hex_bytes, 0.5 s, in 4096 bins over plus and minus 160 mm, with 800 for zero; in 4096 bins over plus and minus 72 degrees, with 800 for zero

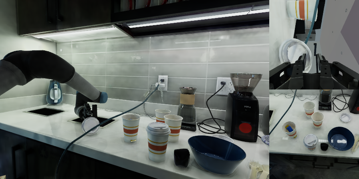R -231 225 708, 53 -8 -85, -5 -100 7, 27. Camera 308, 0 10 100, 100 -3 0

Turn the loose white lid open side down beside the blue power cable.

8046B6685A5B7FC7F89D7
